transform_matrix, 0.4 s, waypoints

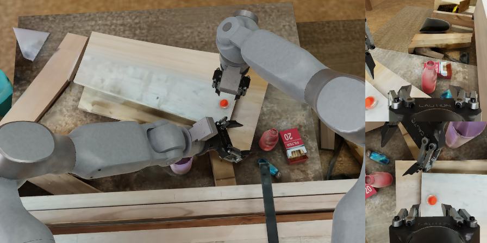R 596 -127 166, 0 0 -100, 35 94 0, 43. L 479 -168 140, 20 -74 -64, -97 -26 0, 76. Camera 111 25 1297, 35 -2 -94, -6 -100 0
right matrix: -0.938 0.346 0.000 0.596 0.346 0.938 0.004 -0.127 0.002 0.004 -1.000 0.166; gripper: 0.043
left matrix: 0.165 -0.965 0.202 0.479 -0.618 -0.261 -0.741 -0.168 0.768 -0.002 -0.640 0.140; gripper: 0.076

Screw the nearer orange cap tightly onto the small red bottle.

right matrix: -0.942 0.336 0.002 0.599 0.336 0.942 0.006 -0.124 0.000 0.006 -1.000 0.161; gripper: 0.042
left matrix: 0.158 -0.968 0.193 0.480 -0.623 -0.249 -0.741 -0.174 0.766 -0.003 -0.643 0.134; gripper: 0.075
